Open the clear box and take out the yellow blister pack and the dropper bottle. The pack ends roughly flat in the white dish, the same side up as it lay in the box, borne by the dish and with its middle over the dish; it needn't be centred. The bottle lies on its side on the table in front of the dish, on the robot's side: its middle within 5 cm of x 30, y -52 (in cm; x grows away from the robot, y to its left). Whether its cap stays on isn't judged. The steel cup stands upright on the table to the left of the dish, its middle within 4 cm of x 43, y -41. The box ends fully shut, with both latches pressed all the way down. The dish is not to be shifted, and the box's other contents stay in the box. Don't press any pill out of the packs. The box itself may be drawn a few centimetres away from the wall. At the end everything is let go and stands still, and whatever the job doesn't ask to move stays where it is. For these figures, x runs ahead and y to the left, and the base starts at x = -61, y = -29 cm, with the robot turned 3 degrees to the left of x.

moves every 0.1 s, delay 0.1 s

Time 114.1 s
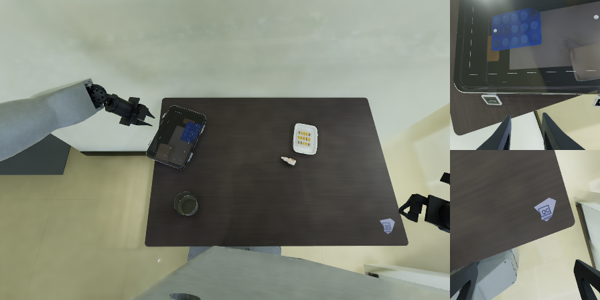C568 R630656265503600508592500462089e654574160 L431684355558581502470524408027e370580267 E508569

L502498503493493499492
L502497501498498499492
L501497500500501500492
L501497500500501500493
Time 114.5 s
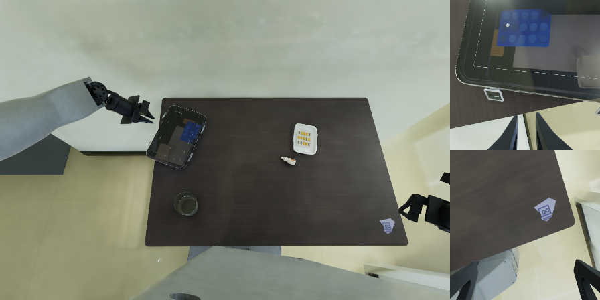C568 R630656265503600508592500462089e654574160 L431684356558581501479517404015e371581268 E508569

L501497501500501500494
L501497500500501500495
L501497500500501500495
L501497501500500500495
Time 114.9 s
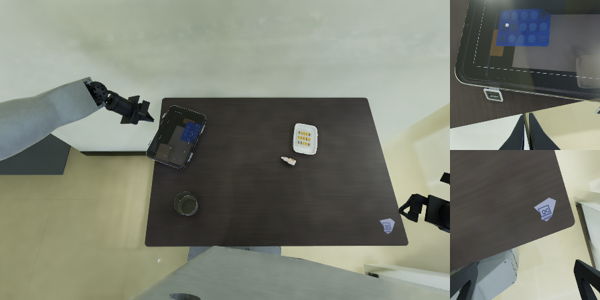C568 R630656265503600508592500462089e654574160 L431684356558581501479516404003e371581268 E508569

L500497501
L500498500
hold
L501498500500500500506
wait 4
L505501512495504504500
L510504524491508508500
